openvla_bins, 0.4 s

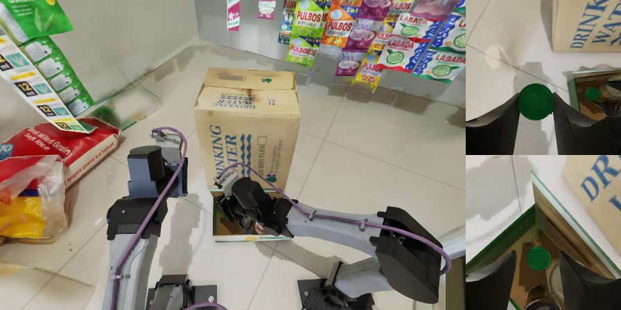R -18 165 740, -60 -7 80, 66 -60 45, 46. L -152 68 627, 8 -29 95, 100 7 -6, 33. Camera 797, -2 -63 -78

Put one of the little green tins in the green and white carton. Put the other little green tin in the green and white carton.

145 114 109 133 138 142 138 137 159 133 129 131 132 67
